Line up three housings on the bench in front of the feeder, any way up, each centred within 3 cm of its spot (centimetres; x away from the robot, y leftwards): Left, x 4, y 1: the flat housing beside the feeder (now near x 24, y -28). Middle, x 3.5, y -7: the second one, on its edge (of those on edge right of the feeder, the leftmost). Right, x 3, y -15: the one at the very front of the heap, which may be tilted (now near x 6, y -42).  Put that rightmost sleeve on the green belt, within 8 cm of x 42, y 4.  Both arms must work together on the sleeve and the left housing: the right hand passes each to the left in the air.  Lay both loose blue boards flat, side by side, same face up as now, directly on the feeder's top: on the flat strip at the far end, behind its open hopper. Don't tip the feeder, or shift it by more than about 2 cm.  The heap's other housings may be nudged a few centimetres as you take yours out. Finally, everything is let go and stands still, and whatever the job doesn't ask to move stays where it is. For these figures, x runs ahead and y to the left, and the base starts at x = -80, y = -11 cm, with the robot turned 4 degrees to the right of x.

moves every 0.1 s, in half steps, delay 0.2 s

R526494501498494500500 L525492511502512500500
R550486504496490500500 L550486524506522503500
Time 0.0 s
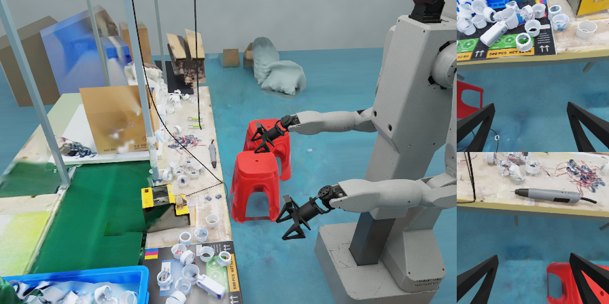C535 R531730593421562500489486598089e684699602 L546728451423562487492511599090e698699471 E500544

R574488506496486498500 L568480520504526502500
R579492515498488498500 L576490521504528500500
R571490514498488500500 L568490522504526500500
R570486508496488500500 L564484521504524500500
R572484506496486500500 L566484525504526500500
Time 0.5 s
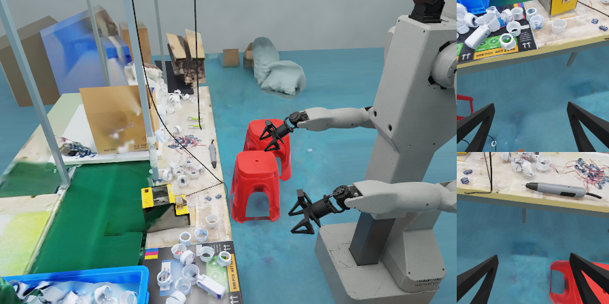C535 R545727593423563490479490597089e695697609 L559724456421561506513508599090e710696462 E500544

R567482510496488500500 L562482525504526502500
R569486510496488500500 L562482519504526502500
R572486508496486500500 L568484520504526500500
R570486506496486500500 L564484521504524500500
R569488510498488498500 L562486521504524500500
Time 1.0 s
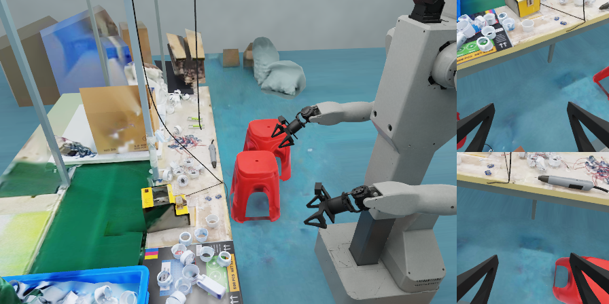C535 R564723593425562476467496594089e712691619 L576718463425559529538504592090e725689448 E500544

R562486507498488500500 L558486523506524501500
R554486502498488500500 L550486518504520502500
R544490505498492500500 L541490513502516502500
R524494505 L523496511502508500500
R520494502500496502500e516486518 L519496508502506500500
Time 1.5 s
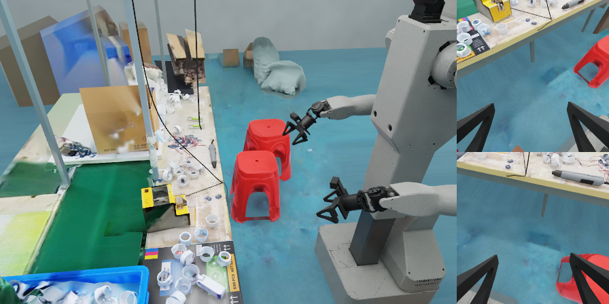C535 R576720594428563469459499591089e722686626 L587715467430558542554503584090e733682439 E500544

R520494502498496500500e516484520 L519494508504508500500
R518490502500496502500 L519492510504508500500
R516496504500496500500 L518496504502506500500
R516496502 L515496506502506500500
R514494504500496502500 L515496508502506500500
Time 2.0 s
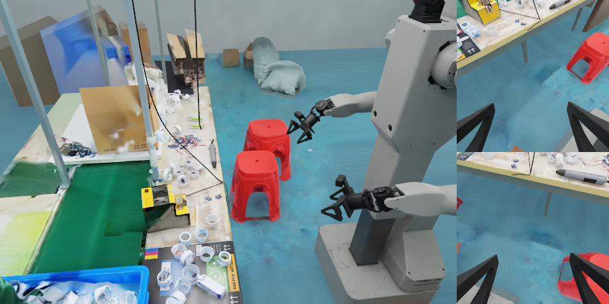C535 R581720594430562466457500590089e727682630 L592714469433557547559502581090e736679436 E500544

R514492504 L513494508502504500500
R514496502 L513494508504504500500
R506496503 L508496505
R500496502
R498496502
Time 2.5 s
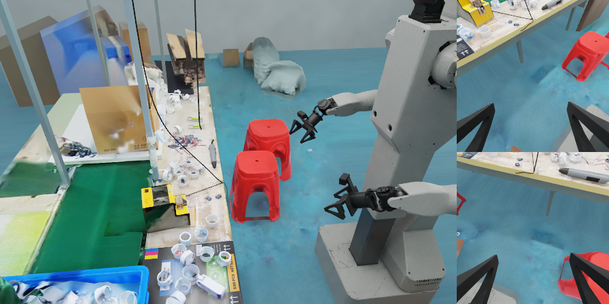C535 R584719595430562465455500589089e729680631 L595713470435557551562501578090e738677434 E500544

R498496502
hold
hold
hold
hold
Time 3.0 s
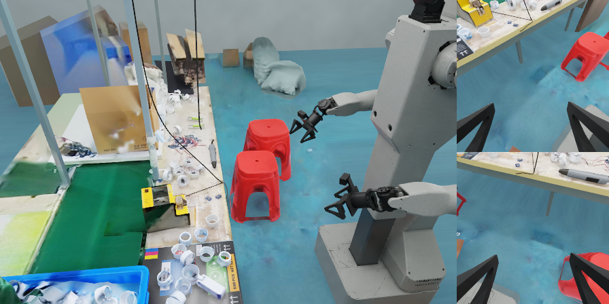C535 R584719595430562464455500589089e729680631 L595712470435556551562500578090e737677434 E500544

B505500500
B510501501
B515501501
B518501500
B519502500
B519502500
B520503500
B520503501
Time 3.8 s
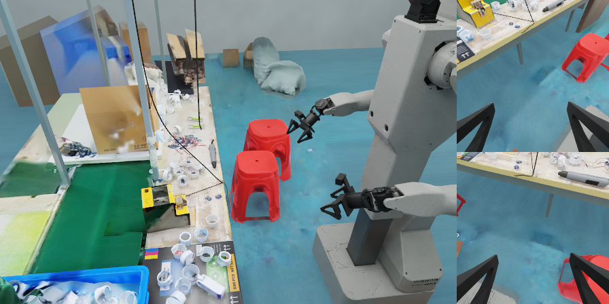C535 R578718594430562464455500589089e724680630 L589712469435556551562500578090e733677433 E500544

B520503501
B520503501
B520502501
B520502500
B520502500
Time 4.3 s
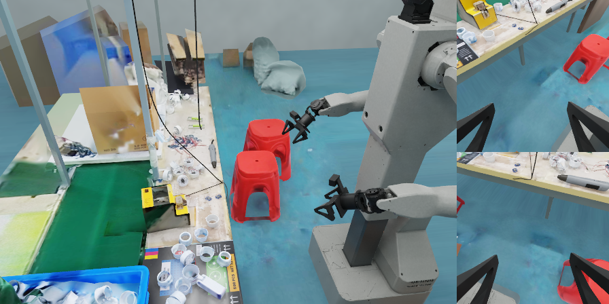C535 R573718593430562464455500589089e718680629 L584712468435556551562500578090e727677432 E500544

B520503501
B519503501
B519503501
B519503501
B520503500
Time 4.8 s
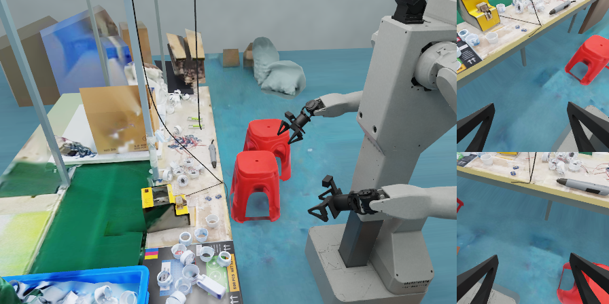C535 R566718592430562464455500589089e712680628 L577712467435556551562500578090e721677431 E500544

B520503500
B520502501
B520502501
B520502500
B520503500
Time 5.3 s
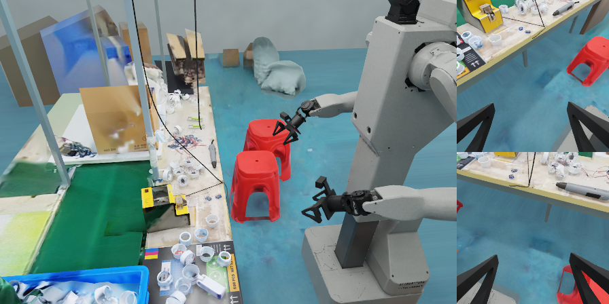C535 R560718590430562464455500589089e705680626 L571712465435556551562500578090e714677430 E500544

B520503501
B520503501
B520503501
B520503501
B520503501
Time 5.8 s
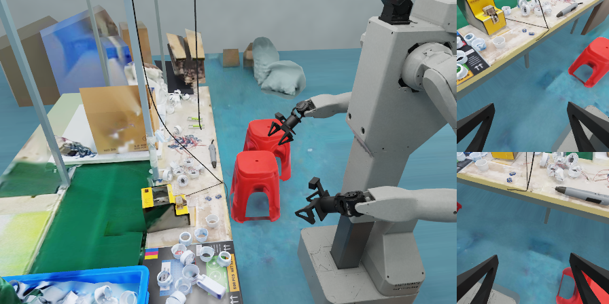C535 R554718589430562464455500589089e699680625 L565712464435556551562500578090e709677428 E500544

B520502500
B519502500
B519502501
B519503501
B520503500
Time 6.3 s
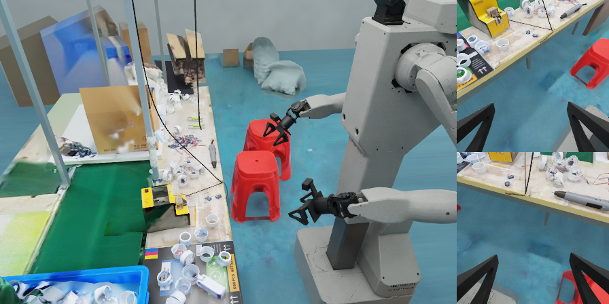C535 R548718588430562464455500589089e693680624 L559712463435556551562500578090e703677427 E500544

B520503500
B520503501
B520502501
B520502501
B520502500
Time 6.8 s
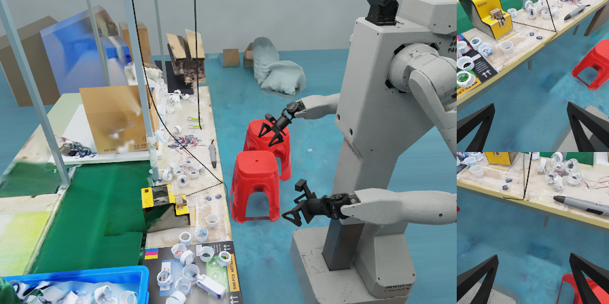C535 R541718586430562464454500589089e687680623 L553712461435556551562500578090e697677426 E500544

B520503500
B520503501
B520503501
B520503500
B520503500
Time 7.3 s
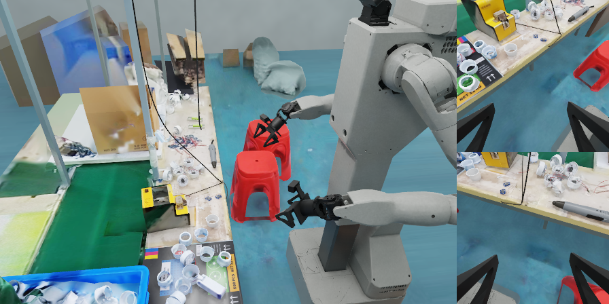C535 R535718585430562464454500589089e681680622 L547712460435556551562500579090e690677425 E500544

B519503501
B519502501
B519502501
B520502501
B520503501
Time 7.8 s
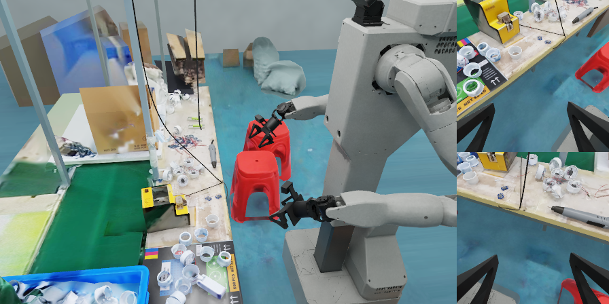C535 R529718584430562464454500589089e674680620 L541712459435556551562500579090e684677423 E500544

B520503500
B520503500
B520503501
B520503501
B520502501
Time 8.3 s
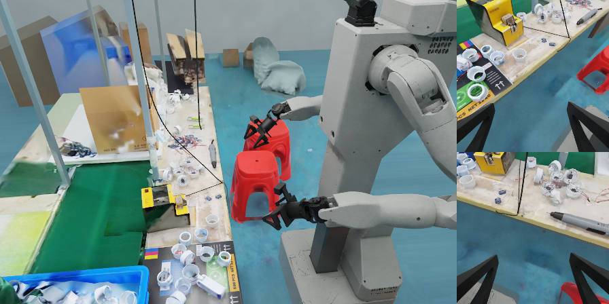C535 R523718582430562464454500589089e668680619 L534712457435556551562500579090e678677422 E500544

B520502500
B520502500
B520503501
B519503501
B519503501
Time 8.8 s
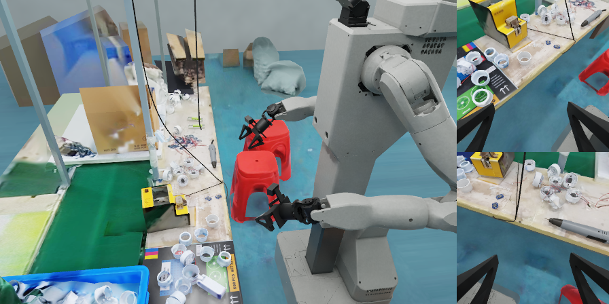C535 R516718581430562464454500589089e662680618 L528712456435556551562500579090e672677421 E500544

B519503500
B520503500
B520503501
B520502501
B520502500
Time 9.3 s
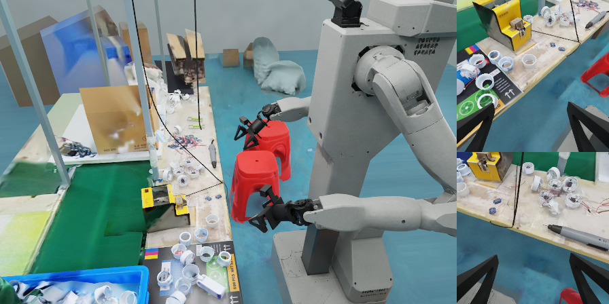C535 R510718579430562464454500589089e656680617 L522712454435556551562500579090e666677420 E500544

B520502501
B520503501
B520503500
B520503501
B520503501
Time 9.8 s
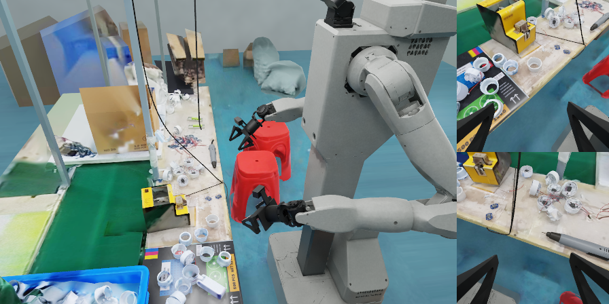C535 R504718578430562464454500589089e649680615 L516712453435556551562500579090e660677419 E500544

B520502500
B519502500
B519502501
B519503501
B520503501
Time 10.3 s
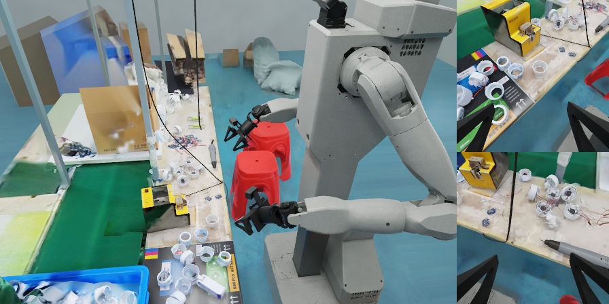C535 R498718577430562464454500589089e643680614 L510712452435556551562500579090e654677417 E500544

B520503501
B520503500
B520503500
B520503501
B520502501
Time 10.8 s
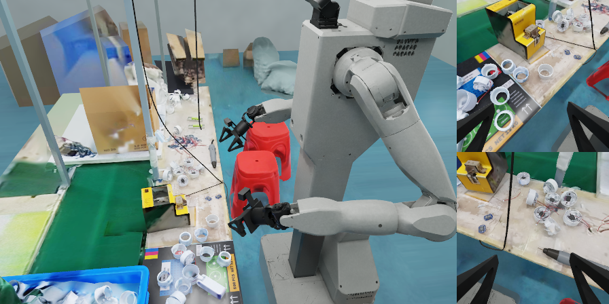C535 R491718575430562464454500589089e636680613 L503712450435556551561500579090e647677416 E500544

B520502500
B520502500
B520503501
B520503501
B519503501
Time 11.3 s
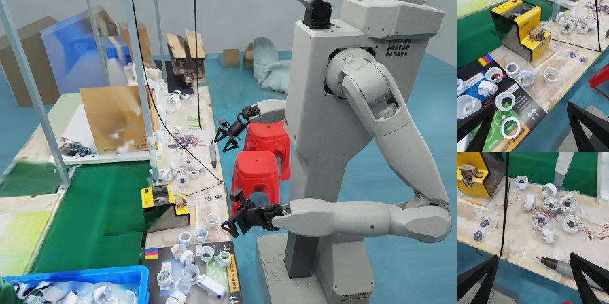C535 R485718574430562464454500589089e630680611 L497712449435556551561500579090e641677415 E500544

B519503500
B519503500
B520502501
B520502501
B520502500
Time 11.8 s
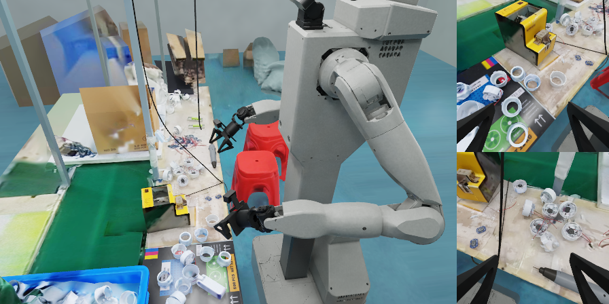C535 R479718572430562463454500589089e624680610 L492712447435556551561500579090e636677413 E500544

B520503500
B515502501
B510502501
B505502500
hold
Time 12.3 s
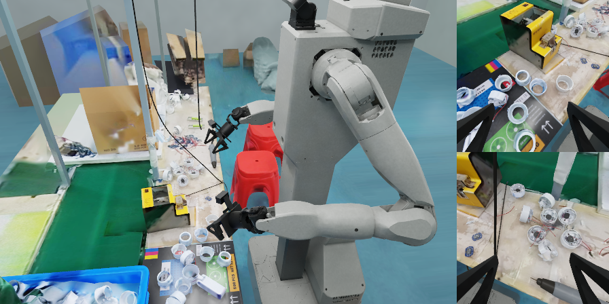C535 R473718571430562463454500589089e619680609 L486712446435556550561500579090e631677412 E500544

hold
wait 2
R510498471500494498494 L510496503
R518496442502488498494 L520492505
R515496449502490498488 L520494505
R515498449502490498488 L515496506
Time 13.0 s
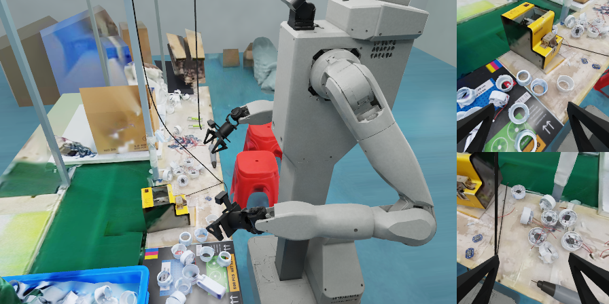C535 R475718566432562461451500587084e618680609 L487712446435556550561500579090e631676412 E500544

R515500445504490499491 L514496504
R515498433504488499500 L514492504
R511498447502490498500 L512496502
R506500454504490499500 L512498504
R509504447504488499500 L512496504
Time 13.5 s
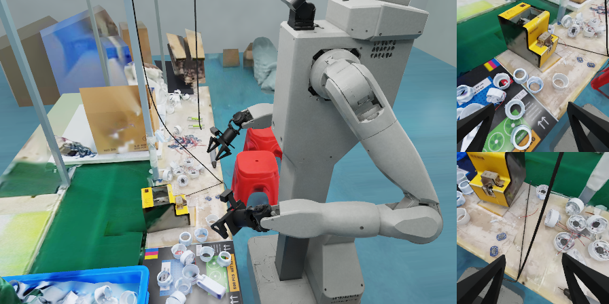C535 R480718550438564455442501581070e617681609 L491711447435557551562500579090e635675412 E500544

R508504435504488499500 L514494504
R508502451502492498500 L510496503
R504504454504492499500
R503510446504490499500
R503510432504486499500
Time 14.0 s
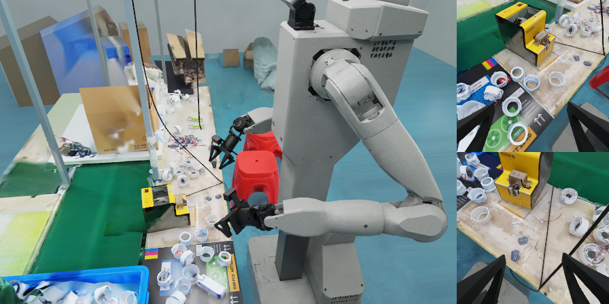C535 R482720538443566452435499576070e612683608 L493710447435557551562500579090e637673413 E500544

R504510452502490498500
R499514460504492499500
R499520447506490497500
R502524434505488495500
R498510449502492498500
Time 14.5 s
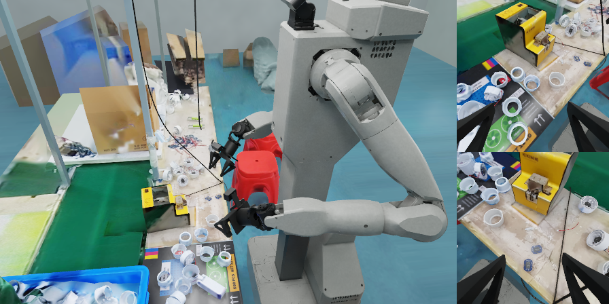C535 R484723523449569449428497569070e605687606 L493710448435557551562500579090e637673413 E500544

R495514457504492499500
R497522447504490497500
R501530432505488495500
R496514451502492496500
R492516455504492497500
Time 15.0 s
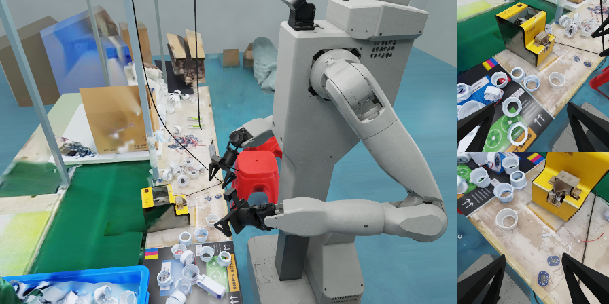C535 R486728506457572446420498561070e595691602 L493710448435557551562500579090e637673413 E500544

R494524449504490497500
R492528449504490497500
R494518449502492496500
R493510473
R495510479502498498500
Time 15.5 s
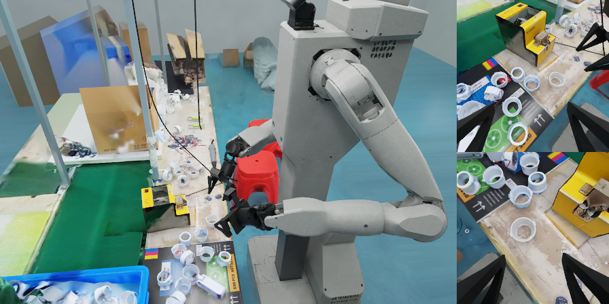C535 R485733496463575445416499555070e588694597 L493710448435557551561500579090e637673413 E500544

R499512478502496498500
R499516480
R499510480502496496500e495506473
R498508484e497506473
R501508480
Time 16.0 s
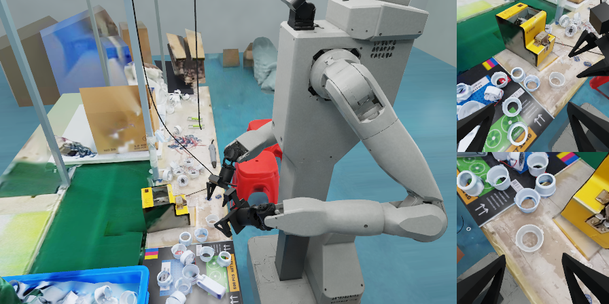C535 R485735490466576445414499551070e584696593 L493710448435557551561500579090e637673413 E500544

R498508486500498498500
R496508487
R496506487
R501504492
R503502494
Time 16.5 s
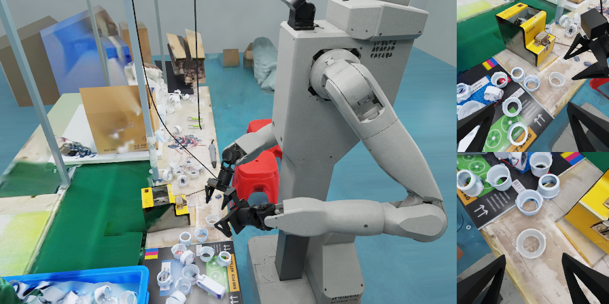C535 R484737488467577445414499551070e583697590 L493710448435557551561500579090e637673413 E500544

hold
hold
R497522492502498500500
R496542483502496498500
R493554477500494498500 L500496514503508506494
R489554478 L498492530509514511494
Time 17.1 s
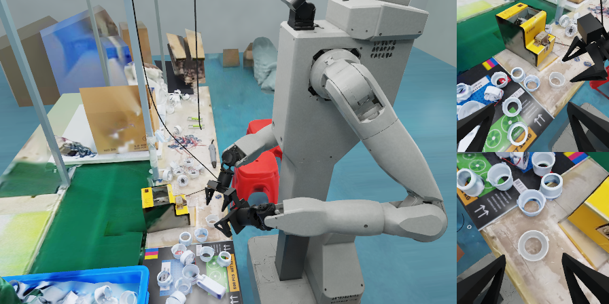C535 R484741486469578445413500550070e582697589 L493710448435557551561500579090e637673413 E500544

R490548483500498500500 L500490544512522514494
R494542485 L501492553514526516500
R494532487 L498486550514526518500
R493524491 L498486548514526518500
R495512493500498500494e505502480 L498488550514526518500
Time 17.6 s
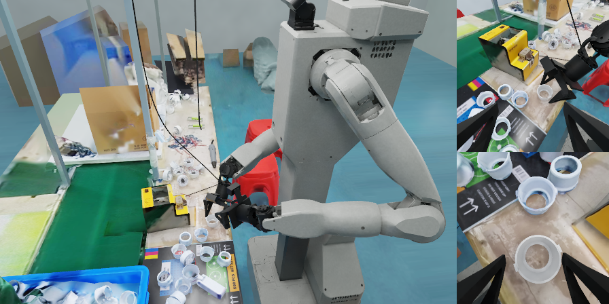C535 R483752483470578444412501548070e579698585 L494707459439541567575502567080e635675412 E500544

R499504496500498500494e508502483 L498488548514524516500
R503500492498500500488 L496488544514524516500
R500502500500502500488 L497486542512522516500
R502502502502502500488 L495488540512520514500
R500502502502500500488 L497488540512520514500
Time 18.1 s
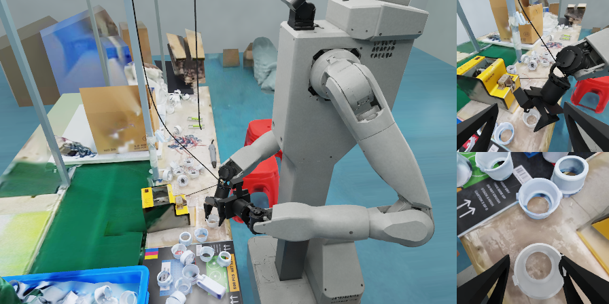C535 R482753481470577444411500547051e580698582 L494703472452522585588508547080e627678412 E500544

R505480505500500500488 L495492536510520513500
R506460513500500498488 L495490536510518513500
R510446519493500495488 L496490532511516511500
R509448527487500492494e524496519 L498490532511516511500
R507462537481500488494e528494520 L498494528509514509500
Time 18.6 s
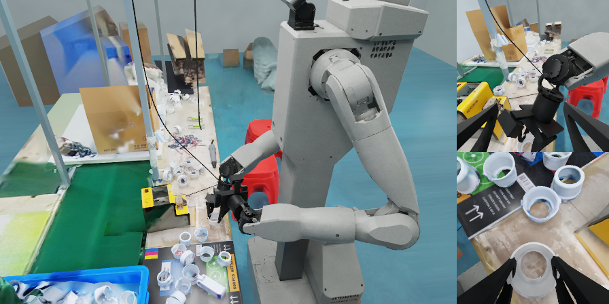C535 R483744481472575440411504546044e582698583 L494700481465508593593515533080e619682413 E500544

R512472530476500483494 L497494526507512509500
R513476526470500480504 L497492524507512509500
R511476528468500480500 L497494522507512507500
R508478529470502480500 L496498512504506502500
R508480529470500480500 L498500504
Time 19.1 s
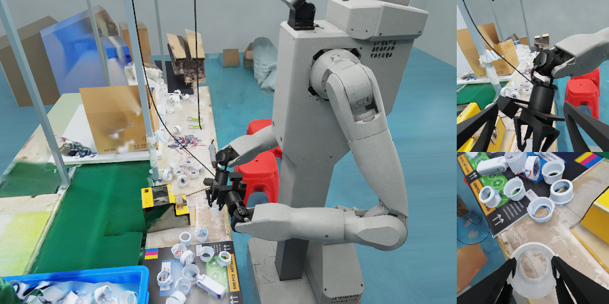C535 R484736487482564425414526543044e585697586 L494698487475501597595519525080e615685415 E500544

R511478524469500478500
R509480523471502478500
R507482523473504478500
R510480519471502476500
R508478517469502476500
